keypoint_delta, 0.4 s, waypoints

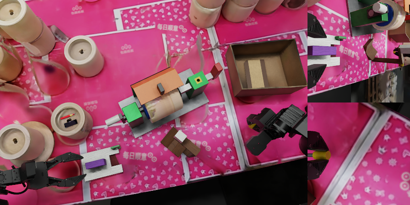R 386 966 158, 5 99 11, -69 -5 73, 19. L -255 919 -1, 80 57 19, 24 -1 -97, 54. Camera 1021, 0 97 25, 100 0 0

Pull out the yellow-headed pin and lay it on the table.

R510501500502498516527501488 L500501500501498495499498504
